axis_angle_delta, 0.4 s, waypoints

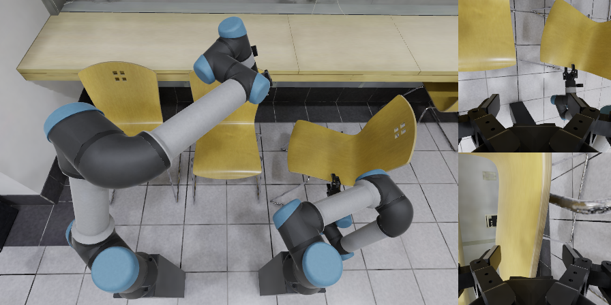R 497 -637 -299, 93 -13 -35, -34 5 -94, 76. L 580 -137 306, 0 -34 -94, -2 -94 34, 85. Camera -81 -11 988, 51 -3 -86, -2 -100 2

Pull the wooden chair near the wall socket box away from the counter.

right position: 0.2 0.1 -0.1; rotation: 0.55 0.09 0.83 0.5; gripper: 2.5
left position: 0.0 -0.1 0.0; rotation: 0.48 0.20 0.85 0.1; gripper: 8.5
